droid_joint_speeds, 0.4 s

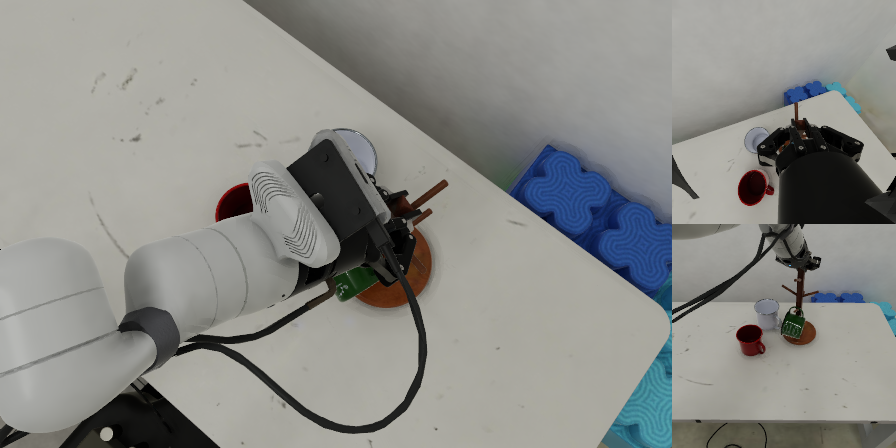R joints 82 113 97 -78 -171 39 202, 670 -98 309, 72 -2 -69, -3 -100 0, 22. Camera 525 -193 885, 13 20 -97, 84 -55 0

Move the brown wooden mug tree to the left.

[0.04, -0.03, 0.03, 0.04, 0.00, 0.08, -0.04, 1.00]
